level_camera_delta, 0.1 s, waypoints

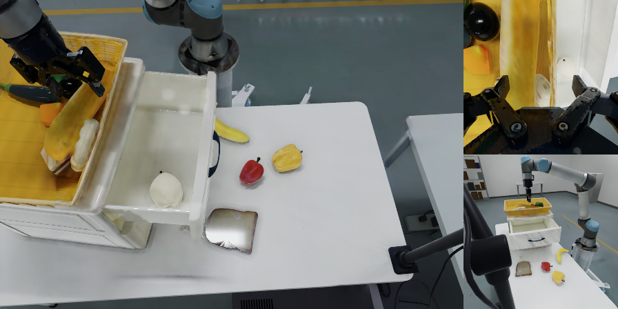R -296 516 410, 16 99 -2, 98 -16 -12, 86. Camera 967, 0 88 47, 100 0 0

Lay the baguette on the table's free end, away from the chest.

R479524507500500500499
